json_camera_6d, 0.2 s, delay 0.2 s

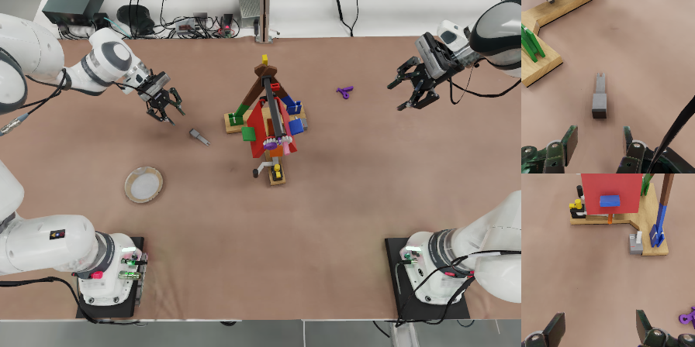R 407 -230 782, -48 37 80, -18 -93 32, 73. L -325 -215 1005, 53 62 58, -58 76 -29, 50. Camera 934, -1 -35 -94
{"right": {"position": [0.407, -0.230, 0.782], "rotation": [-0.859, -0.011, -0.512, -0.179, -0.931, 0.320], "gripper": 0.073}, "left": {"position": [-0.325, -0.215, 1.005], "rotation": [0.619, 0.186, -0.763, -0.584, 0.759, -0.289], "gripper": 0.050}}

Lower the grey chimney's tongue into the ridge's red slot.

{"right": {"position": [0.406, -0.230, 0.782], "rotation": [-0.858, -0.011, -0.513, -0.179, -0.931, 0.319], "gripper": 0.073}, "left": {"position": [-0.321, -0.218, 1.006], "rotation": [0.601, 0.174, -0.780, -0.584, 0.762, -0.280], "gripper": 0.050}}
